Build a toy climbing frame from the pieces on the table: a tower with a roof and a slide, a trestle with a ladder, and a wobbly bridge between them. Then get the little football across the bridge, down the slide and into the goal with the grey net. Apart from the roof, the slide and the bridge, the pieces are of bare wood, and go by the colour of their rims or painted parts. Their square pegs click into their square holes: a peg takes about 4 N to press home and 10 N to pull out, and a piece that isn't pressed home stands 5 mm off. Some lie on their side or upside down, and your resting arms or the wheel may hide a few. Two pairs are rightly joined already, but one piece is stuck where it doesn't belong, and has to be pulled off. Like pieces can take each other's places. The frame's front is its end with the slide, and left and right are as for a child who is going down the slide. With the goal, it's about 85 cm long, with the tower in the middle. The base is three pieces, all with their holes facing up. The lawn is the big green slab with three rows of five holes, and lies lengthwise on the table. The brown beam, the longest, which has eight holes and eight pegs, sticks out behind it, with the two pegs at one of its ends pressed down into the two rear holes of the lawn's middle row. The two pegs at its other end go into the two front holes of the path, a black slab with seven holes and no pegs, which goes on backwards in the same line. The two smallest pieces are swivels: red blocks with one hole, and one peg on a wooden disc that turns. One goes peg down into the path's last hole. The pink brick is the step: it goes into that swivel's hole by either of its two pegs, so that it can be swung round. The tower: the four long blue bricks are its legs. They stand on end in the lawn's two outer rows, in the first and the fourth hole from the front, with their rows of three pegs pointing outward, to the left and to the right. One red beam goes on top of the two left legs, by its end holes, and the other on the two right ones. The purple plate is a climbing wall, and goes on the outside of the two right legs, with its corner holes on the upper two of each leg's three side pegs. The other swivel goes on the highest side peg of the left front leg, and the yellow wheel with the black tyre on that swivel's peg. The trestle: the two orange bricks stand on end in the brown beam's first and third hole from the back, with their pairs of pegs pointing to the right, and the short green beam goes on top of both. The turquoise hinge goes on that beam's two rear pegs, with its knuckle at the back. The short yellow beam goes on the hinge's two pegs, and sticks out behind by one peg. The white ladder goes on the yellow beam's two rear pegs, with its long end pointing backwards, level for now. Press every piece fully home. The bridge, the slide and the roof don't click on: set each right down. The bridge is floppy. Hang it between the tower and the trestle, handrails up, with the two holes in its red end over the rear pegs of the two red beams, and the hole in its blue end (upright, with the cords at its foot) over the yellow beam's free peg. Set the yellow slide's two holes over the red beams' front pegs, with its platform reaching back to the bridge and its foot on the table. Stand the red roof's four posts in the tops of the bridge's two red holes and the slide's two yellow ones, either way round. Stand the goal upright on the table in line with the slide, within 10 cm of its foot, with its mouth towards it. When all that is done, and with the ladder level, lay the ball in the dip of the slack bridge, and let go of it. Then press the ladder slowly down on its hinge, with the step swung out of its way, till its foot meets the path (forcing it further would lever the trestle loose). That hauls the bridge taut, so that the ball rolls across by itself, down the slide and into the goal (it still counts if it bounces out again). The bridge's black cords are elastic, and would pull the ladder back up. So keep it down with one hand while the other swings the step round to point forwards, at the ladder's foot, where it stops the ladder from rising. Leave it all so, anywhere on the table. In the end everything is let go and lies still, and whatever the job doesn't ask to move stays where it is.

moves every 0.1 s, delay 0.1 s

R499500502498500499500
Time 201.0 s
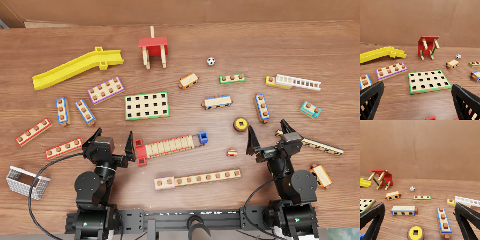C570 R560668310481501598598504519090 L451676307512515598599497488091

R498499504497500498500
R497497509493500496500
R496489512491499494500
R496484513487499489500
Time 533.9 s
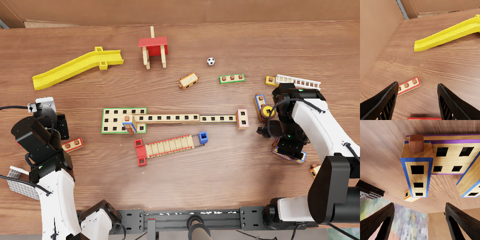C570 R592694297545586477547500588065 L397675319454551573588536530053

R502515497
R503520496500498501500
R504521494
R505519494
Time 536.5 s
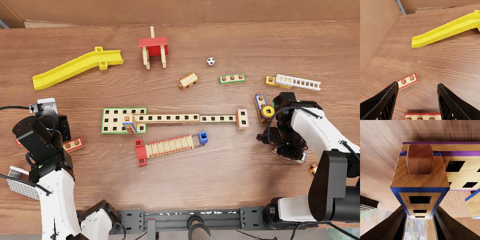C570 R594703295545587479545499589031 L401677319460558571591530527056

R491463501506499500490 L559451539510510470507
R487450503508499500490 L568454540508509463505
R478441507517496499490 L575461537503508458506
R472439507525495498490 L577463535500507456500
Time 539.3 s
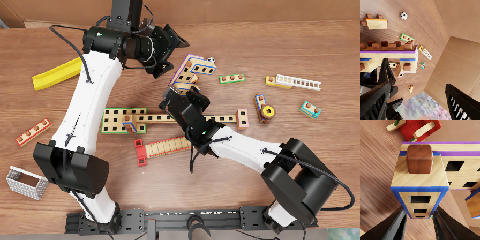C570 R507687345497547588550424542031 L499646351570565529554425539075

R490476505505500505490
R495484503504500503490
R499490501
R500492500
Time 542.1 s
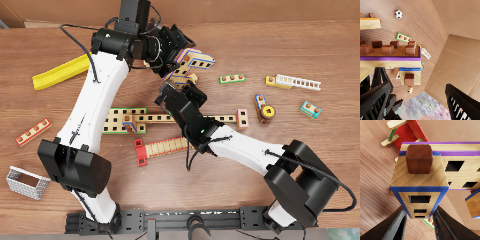C570 R504681346495541591554425538031 L504647352572563530553423535075

L508523503496497501500
L505523503495497501500
L502523502495497502500
L499520502495497502500
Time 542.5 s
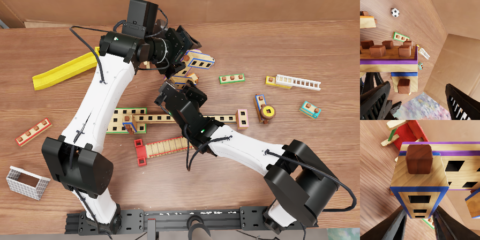C570 R504681346495541591554425538031 L507649353572562530553422535075

L498518501496498502500
L498517501496498502500
L498517501496498502500
L498517501496498502500
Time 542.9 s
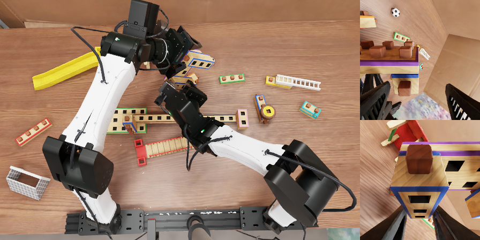C570 R504681346495541591554425538031 L507650353572563530553423536075

L498514501497498502500
L499508501498499501460
L499503501499499500460
L500500500500500500460
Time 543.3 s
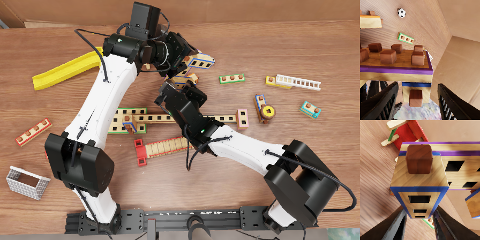C570 R504681346495541591554425538031 L507654353570565529553425539045

L500500500500500500465
L500499500500500500470
L500499500500500500470
L500499500500500500470
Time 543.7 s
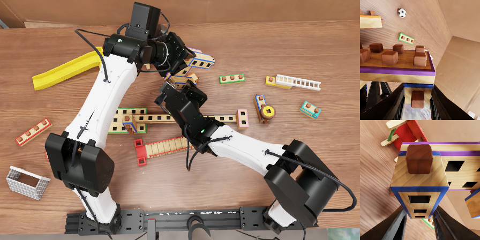C570 R504680346495541591554425537031 L507654353570565529553425539032

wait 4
R500501499499500500523
R500501499499500500523
R500501499499500500519
R500503500 L500495499
R500504500 L501494498
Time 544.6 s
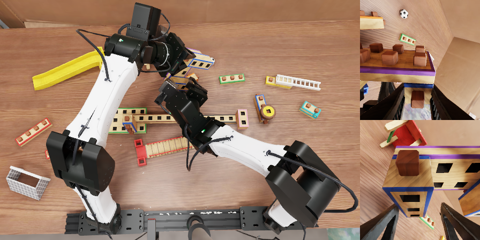C570 R504680346494541591554425537053 L507655354569566529554426540032

R499503500 L501493499
R499502498 L501493499
R500501496 L501493499
R501496487 L501493499
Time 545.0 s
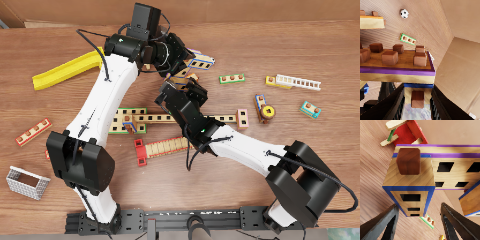C570 R504680346495542591553424538053 L507655354569566529554426540032

R502492479 L501494499
R511489473495500504500 L501494499
R521494469488501505500 L501494499
R533503469477500512500 L500494499
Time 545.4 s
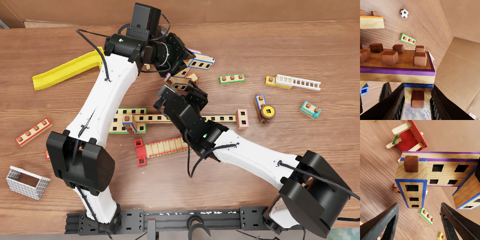C570 R506674338494546588553426543053 L507655354570566528554426540032

R535508470468498519500 L500494499
R535510470463499526500 L489494498503500504490
R528509467461499530500 L479494498504499509490
R511504472468499528500 L458499494509503521490
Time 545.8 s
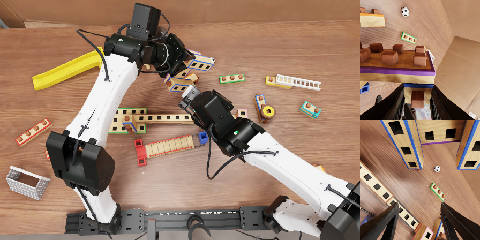C570 R523676328487574566564455563053 L506656351568568526556428542032

R500500477476498524500 L441502493514508531490
R492500485485497517500 L424511492517515539490
R491501490491497511500 L416519493518520544490
R494501496495498507500 L415529489514524545490
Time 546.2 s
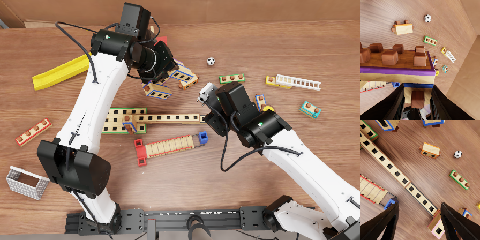C570 R524676323474581552569478569053 L491658346551583524576444532032

R497501498497500504500 L416538485508526545490
R499501499498500503500 L421547481499522542490
L427551481495517538490
L441547484492511529490
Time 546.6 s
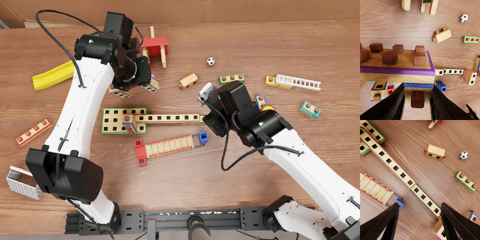C570 R523676322470582550569483570053 L468668340520596520597479507032

L452541486492506523490
L465534493493503516490
L474533495492501512490
L480530497492500509490
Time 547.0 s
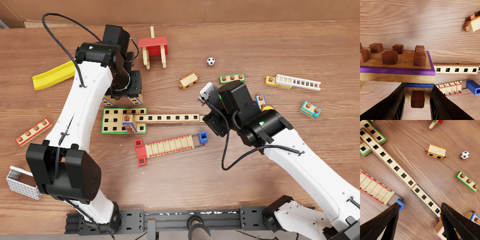C570 R523676322470582549569484570053 L460676337507599514600492502032

L482531497492499508490
L483527497493499508490
L484523497494499507490
L484521497494499507490
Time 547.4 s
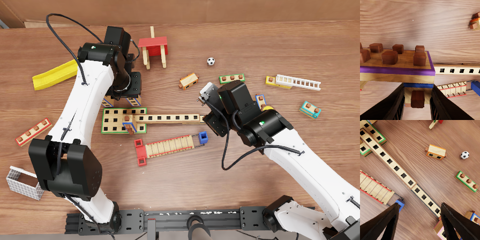C570 R523676322470582549569484570053 L460678337506599512600494502032

L485521497494499507490
L485520497495499506490
L485519497495499506490
L487516497496499505490
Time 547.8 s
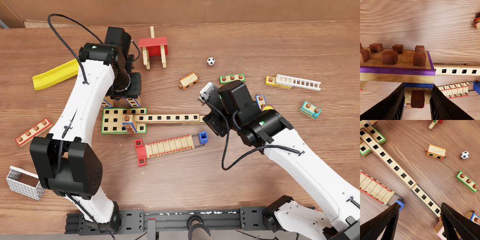C570 R523676322470582549569484570053 L459680337504599510600495502032

L491511498497499504490
L495505499
L498501500
hold
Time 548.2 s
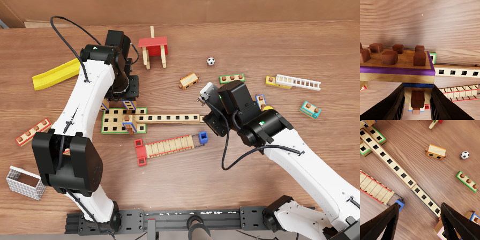C570 R523676322470582549569484570053 L456683337500600507600500503032

hold
hold
L501502499
L501503499499500499490
L501506498497500499490
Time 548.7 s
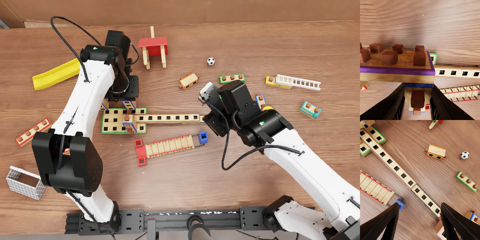C570 R523676322469581549569484570053 L456683337500600507600500503032

L501509498496500499490
L502511498495501499490
L502510497495501498490
L503507497496501498490
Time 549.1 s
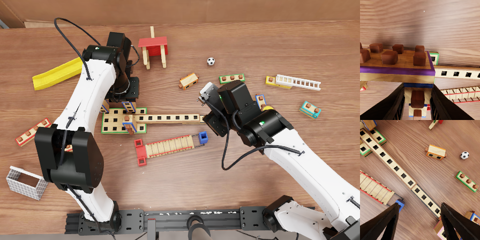C570 R523676322469581549569484570053 L455687336499600504600500502032

L503504497497500498490
L504502497498500498490
L504500497
L504500497
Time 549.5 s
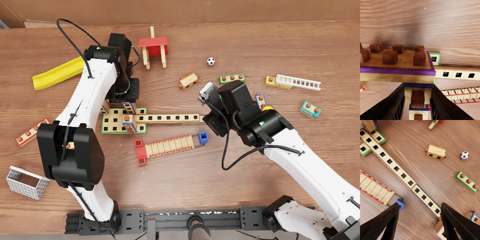C570 R523676322470582549569484570053 L455688336500600502600500502032

L504500497
L504500497
L503500498
L502500498
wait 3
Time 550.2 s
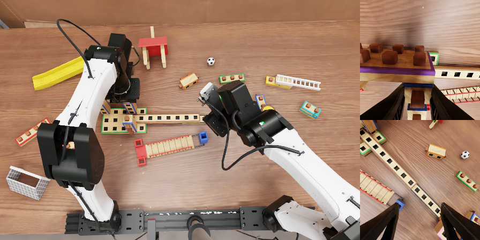C570 R523676322470582549569484570053 L456689336501600501600499502032

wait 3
L500499500
L501500500
L501500500499500500490
L501499500
L501499501
L501499501
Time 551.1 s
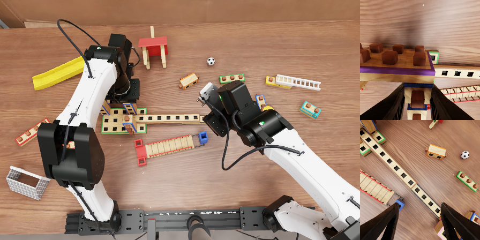C570 R523676322470582549569484570053 L456689336501600500600499502031

L501498501
L501498501
L501498501
L501499502
L501499502
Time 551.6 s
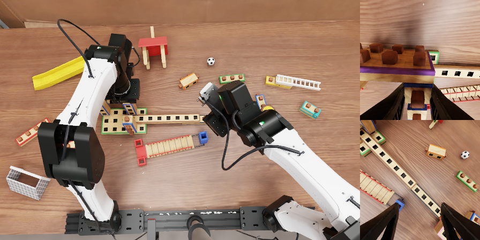C570 R523676322470582549569484570053 L456689336501600500600499502031

L501499502
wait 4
L500500500
L500501499
L500503499499500500490
L500504498
L500506498497500500490
L500506498
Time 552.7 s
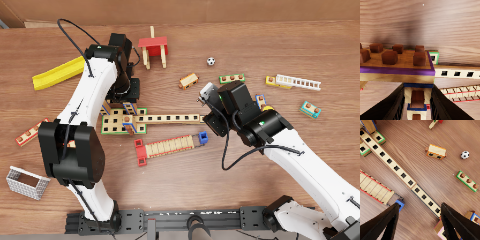C570 R523676322470582549569484570053 L456689336501600499600499502031

L500505499
L500503499
L500502499
L500502498
L500502498
L501502498
L501502498
L500502498
L500502498
L500502498
L500502498
L500502498
L500502498
L500502498
L500502498
L500502498
L500502498
L500502498
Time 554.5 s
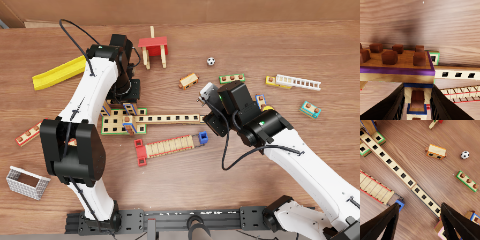C570 R523676322470582549569484570053 L456690336501600498600499502031

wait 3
L501504499
L503507499499500498490
L505512496497500497490
L507517492495500495490
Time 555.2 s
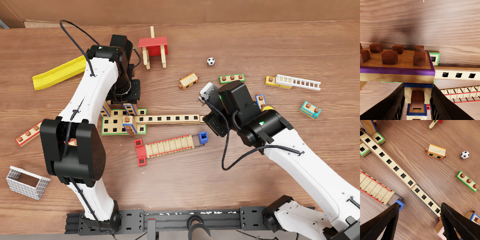C570 R523676322470582549569484570053 L456691335501600497600499503031

L509521488493500494490
L512524484490500493490
L515529479488500492490
L516534476486500490490
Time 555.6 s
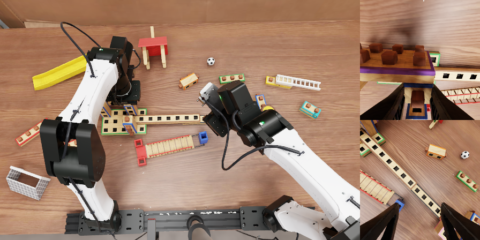C570 R523676322470582549569484570053 L456692335501600498600499503031

L517536474484499489490
L519539471483499489490
L519539472483499489490
L518539472482499489490
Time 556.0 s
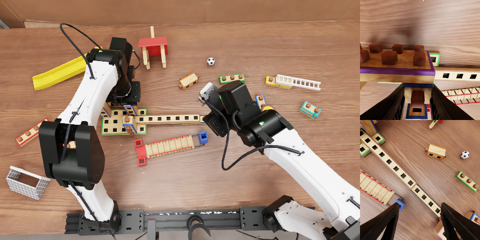C570 R523676322470582549569484570053 L456692335501600500600499503032

L519539472482499489490
L519539473482499489490
L514528481487499492490
L509517490493500495490
L506508497497500497490
L502499502500500499490
L501498501500500500490
L500496502500500501490
L500496503
L500496503
L500496503
L500496503
L500496503
L500496503
L500496504
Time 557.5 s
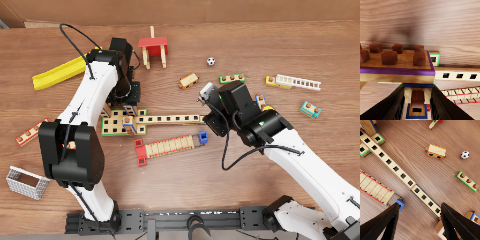C570 R523676322470582549569484570053 L456692334501600499600499503032

L500496504
L501496504
L501497504
L501497504
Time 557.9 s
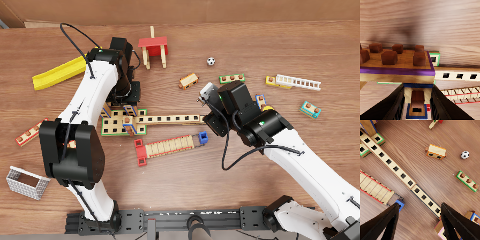C570 R523676322470582549569484570053 L456692335501600498600499503032

L501497503
L501497503
L501497503
L501498502
L501500501
L501500501
L501500501
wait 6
L500500501501500500523
L500500501501500500523
L500500501501500500519
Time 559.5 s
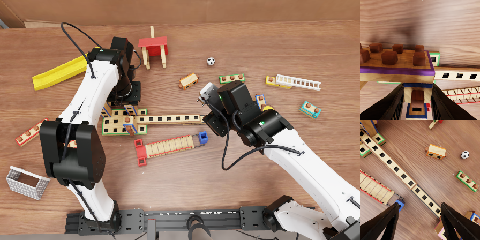C570 R523676322470582549569484570053 L457692335501600499600499503053

hold
hold
L499501498
R509500506497504499500 L499498498
R518500512495507499500 L499495498501500500500
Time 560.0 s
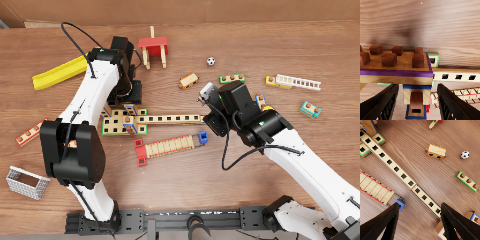C570 R524676322470582549570484570053 L457692336501600500600499502053

R538503526491515498507 L497484497
R550504538489521499507 L495473497502499500500
R561513543487525500508 L487454497504497500500
R563520542486526501505 L479441496506496499500
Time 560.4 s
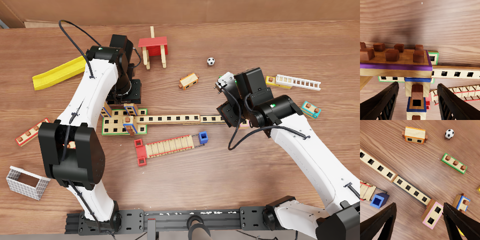C570 R542680331485589544584488553062 L456686335501600500600499502053

R562528539485525502505 L468433493511494499500
R561533536486524503500 L458431490514492500500
R551535530488520504500 L464444488512494500500
R541534525491517504500 L472459490509496500500
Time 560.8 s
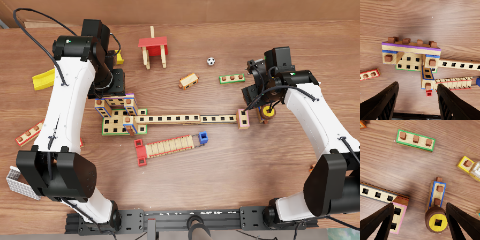C570 R563690341496595532595494531066 L447666333501599511599498510053

R523531519494511504500 L484481493503499500500
R511528516497507503500 L491494495
R502520513500503503500 L495499496
R498515510 L496500497
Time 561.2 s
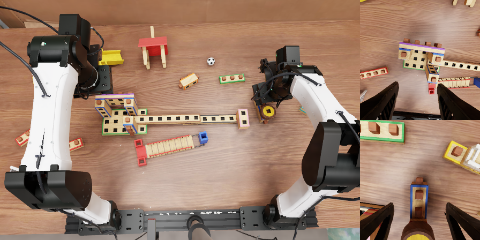C570 R572701347498596527598497519066 L443659331500598517599498512053

R497511505 L496500497
R497512500497501502500 L496500497
R497511499497501502500 L496500498
R497510499497500502500 L498499499
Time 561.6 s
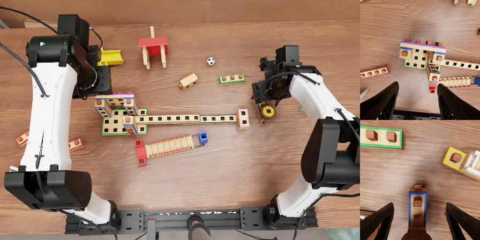C570 R572701348498596528598497518066 L442659330500599517599498512053

R497510499497500502500
R497510499497500502500
R498507500
R498503501
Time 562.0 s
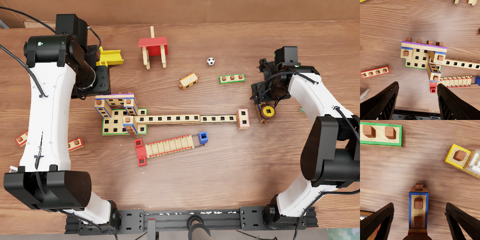C570 R572703348497597526598498518066 L442658330500599517599498512053

hold
R499499502
R500498502
R500498502
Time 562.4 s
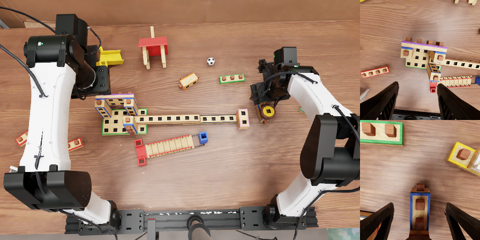C570 R572704347496597525598499518066 L442658330500599516599498512053

R500498502
R500498502
R500498502
R500498502
R500498501
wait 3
R500502500
R499505501
R498512502500501500500
R499518503501502500500
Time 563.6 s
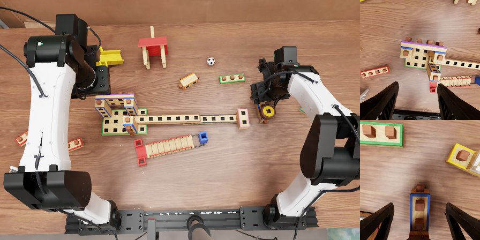C570 R572704349496596526598499518066 L442658330500599516599498512053

R500523501
R500527496498502499500
R500529491496502499500
R500526491496501499500
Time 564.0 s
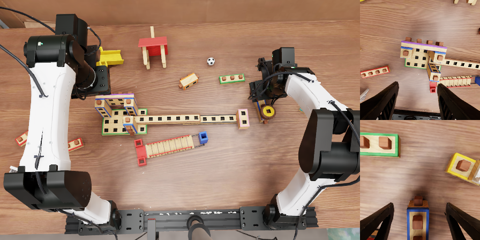C570 R572708352496595530599499516066 L442658330500599516599498512053

R500520491496500499500
R500516491497500499500
R500513491
R500511491
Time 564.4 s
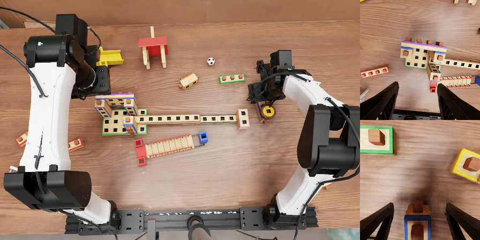C570 R572712352496596529599499515066 L442658330500599516599498512053

R500511490497500499500
R500511490497500499500
R500509492
R500505495
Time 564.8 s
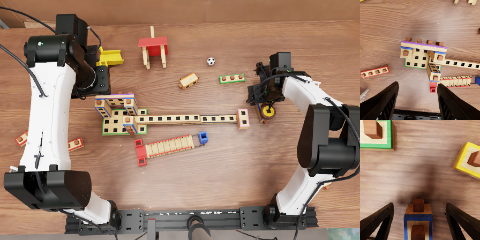C570 R571714350496596527599500515066 L442658330500599516599498512053

R500502498500500499460
R500501499500500499460
R499500500500500499460
R499500499500500499469
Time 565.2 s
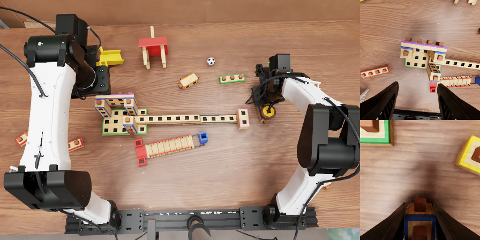C570 R572714350497596527599499515031 L442658330500599516599498512053

R499500499500500500469
R499500499500500500469
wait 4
R500498500 L489500499500497500500
R500496501501500500490 L478500498500494501500
R501489501 L457501494500488501500
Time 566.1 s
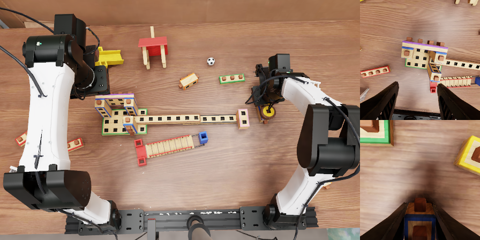C570 R572714350497596527599499515031 L439658330500599516599498516053

R501482501502500500490 L443501491500484501500
R501472500 L447501490500486501500
R502462499502500500490 L460502492500490502500
R502458504504500500490 L487496500505493500500
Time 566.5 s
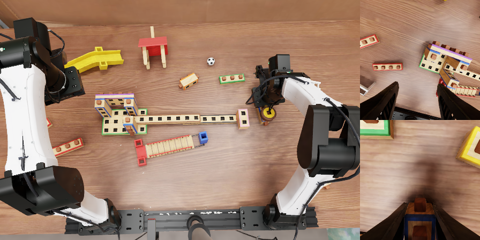C570 R572714345497598520599500515031 L421658327496599516594498535053

R502455513507500500490 L503490507511493499500
R497452519510500500490 L519479513524485495508
R492450519512500501490 L531469513533477490508
R480437523516503503490 L541464510538472480508
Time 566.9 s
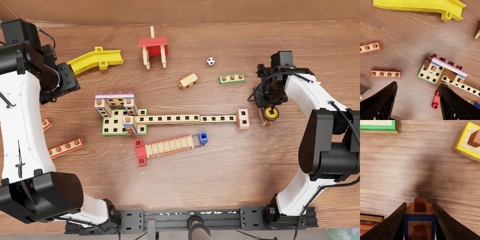C570 R571707346497598521599500515031 L421654333493592538588488546060

R471424525519505505490 L546468509540471472505
R458413530523511510490 L547479505537474464507
R451410531525516515490 L548488502534478458505
R444414529525520521490 L547493498530484454507
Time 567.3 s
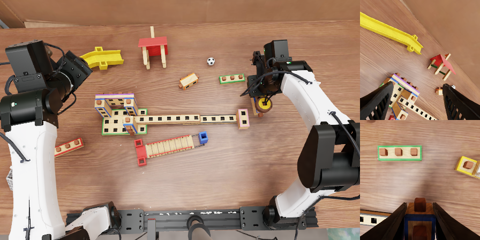C570 R558690352493593536599504509031 L434641339499561579565440547069

R441419527524522525490 L545496495527489453505
R437423524522523531490 L543501492524496454505
R435424522520523536490 L541505490522501457500
R433426518518522540490 L537511489518505463500
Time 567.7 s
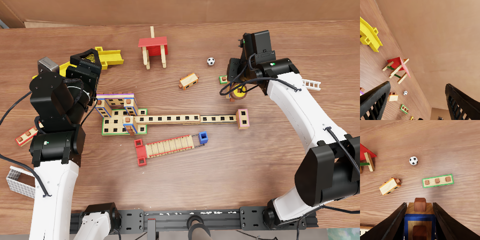C570 R539676359482581555597524496031 L445636340510528596533408523075

R431427515515520543490 L534514490515508469500
R429430510512517547490 L527516497509507479500
R429433507509514549490 L522516504505506486500
R430440503505509551490 L516514509501504492500
